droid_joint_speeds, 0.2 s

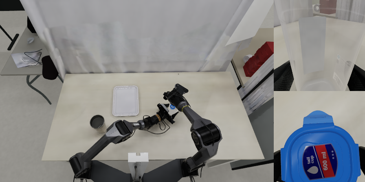R joints 18 96 -67 -28 56 74, 359 -261 156, 30 -28 -91, -66 -75 1, 99. L joints -56 151 -97 2 -40 -2, 357 -258 58, 53 -83 -18, -84 -54 0, 69. Camera -104 -16 1066, 52 1 -85, -2 -100 -2

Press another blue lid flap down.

[0.01, -0.06, -0.25, 0.08, 0.29, -0.15, 0.00, 0.00, 0.00, 0.00, 0.00, 0.00, 0.00, 0.47]
